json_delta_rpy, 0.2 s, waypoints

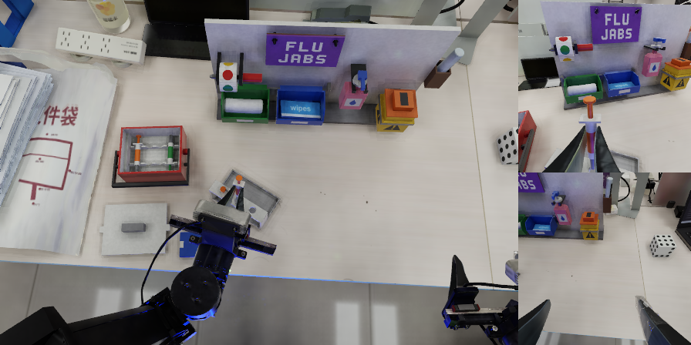R 233 -295 208, 87 7 -50, 9 -100 1, 83. L 337 52 122, 97 -23 -10, -23 -97 -1, 9. Camera 162 13 759, 31 1 -95, 5 -100 1

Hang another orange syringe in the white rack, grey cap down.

{"right": {"position": {"x": 0.0, "y": 0.0, "z": 0.2}}, "left": {"position": {"x": -1.1, "y": -0.1, "z": -7.1}, "rotation": {"roll": 0.0, "pitch": 1.3, "yaw": -0.3}, "grip": 0.00}}
